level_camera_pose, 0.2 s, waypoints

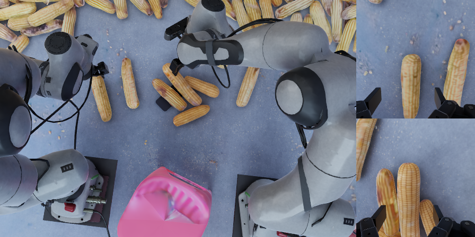R 15 1203 376, -24 94 -25, 72 34 60, 76. L -315 1165 323, -1 100 0, 95 1 30, 83. Camera 1304, 0 99 15, 100 0 0
R504801344476594475572534560076 L421791331499600500595501530083

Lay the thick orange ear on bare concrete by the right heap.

R502801345473593475572537559076 L421791331499600500595501530084
